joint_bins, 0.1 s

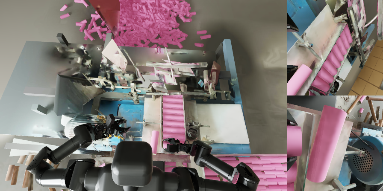R joints 51 -86 3 -132 -10 5 22, 220 -200 335, 15 62 -77, 98 2 21, 50. L joints 13 64 -16 -140 67 35 -2, 320 84 455, 40 -77 -50, -77 -58 28, 58. Camera 80 -42 1576, 39 2 -92, 7 -100 1

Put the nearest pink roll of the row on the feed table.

133 149 116 123 136 131 143 86 128 128 128 128 128 128 128 137
